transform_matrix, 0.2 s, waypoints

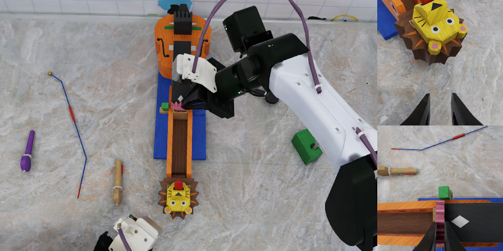R 410 -2 155, 1 70 -71, 100 -1 0, 8. L 164 64 91, 64 -50 -58, -62 -79 -1, 19. Camera 1 8 841, 47 -2 -88, 1 -100 2
right matrix: 0.010 1.000 0.009 0.410 0.711 -0.013 0.703 -0.002 0.703 -0.001 -0.711 0.155; gripper: 0.008
left matrix: 0.455 -0.619 0.640 0.164 -0.366 -0.786 -0.499 0.064 0.811 -0.007 -0.585 0.091; gripper: 0.019

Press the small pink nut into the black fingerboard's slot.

right matrix: 0.009 1.000 0.009 0.411 0.713 -0.013 0.701 -0.002 0.701 0.001 -0.714 0.148; gripper: 0.000
left matrix: 0.457 -0.617 0.641 0.164 -0.364 -0.787 -0.497 0.063 0.811 -0.006 -0.585 0.092
